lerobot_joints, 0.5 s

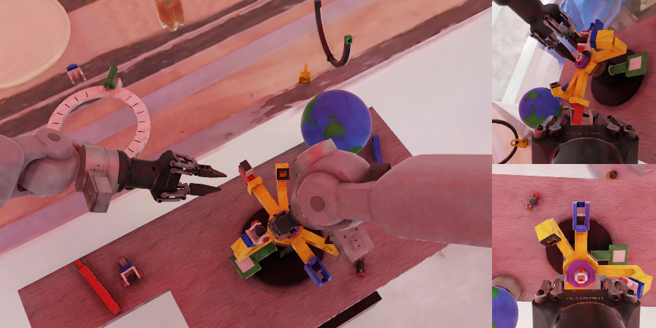R joints 43 74 -97 106 -38 31 -34, 430 16 30, 19 18 -97, -69 72 0, 47. L joints 143 29 -61 -94 -4 -36 -8, 480 150 39, 27 -84 -48, -57 26 -78, 29. Camera 99 29 882, 45 8 -89, 18 -98 0
{"right_j1.pos": 43.2, "right_j2.pos": 74.2, "right_j3.pos": -96.8, "right_j4.pos": 106.3, "right_j5.pos": -38.3, "right_j6.pos": 30.7, "right_j7.pos": -33.7, "right_grip.pos": 46, "left_j1.pos": 142.9, "left_j2.pos": 28.9, "left_j3.pos": -60.6, "left_j4.pos": -93.8, "left_j5.pos": -3.8, "left_j6.pos": -36.1, "left_j7.pos": -8.3, "left_grip.pos": 29}

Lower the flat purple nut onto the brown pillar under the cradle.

{"right_j1.pos": 43.0, "right_j2.pos": 72.7, "right_j3.pos": -97.1, "right_j4.pos": 105.4, "right_j5.pos": -52.0, "right_j6.pos": 37.1, "right_j7.pos": -22.7, "right_grip.pos": 3, "left_j1.pos": 142.9, "left_j2.pos": 28.9, "left_j3.pos": -60.6, "left_j4.pos": -93.8, "left_j5.pos": -3.8, "left_j6.pos": -36.1, "left_j7.pos": -8.3, "left_grip.pos": 30}
